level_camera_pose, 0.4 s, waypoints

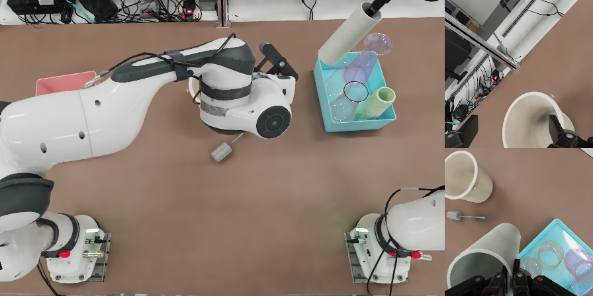R 423 640 666, -35 93 -8, 62 29 73, 6. L 50 683 505, -9 60 79, 69 61 -39, 86. Camera 1057, -2 94 35, 100 2 0
R606660416465593492562529573006 L513671376491560579569561461086

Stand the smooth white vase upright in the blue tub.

R621659412475597493568522570000 L507669374491560580571560463086
